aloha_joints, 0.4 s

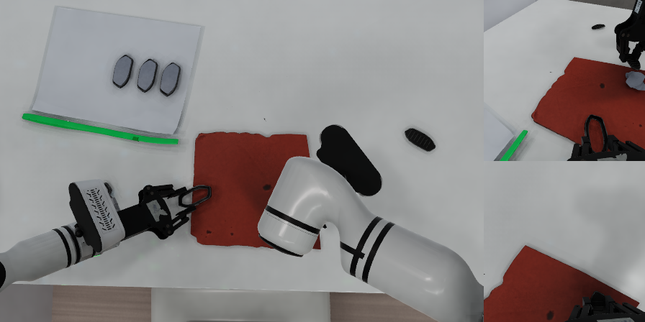R joints 51 86 -148 -91 64 70 119, 276 -180 54, 1 0 -100, -79 -61 0, 21. L joints -45 -87 0 -92 34 18 81, 279 27 46, 32 -59 -74, -88 -48 0, 29. Camera 282 -191 843, 9 14 -99, 3 -99 -14
[-0.790, -1.514, 0.004, -1.614, 0.600, 0.318, 1.411, 0.47, 0.884, 1.504, -2.586, -1.587, 1.109, 1.221, 2.082, 0.34]

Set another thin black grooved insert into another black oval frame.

[-0.869, -1.660, 0.017, -1.502, 0.503, 0.375, 1.414, 0.30, 1.050, 1.679, -2.540, -1.376, 1.153, 1.276, 2.143, 0.26]
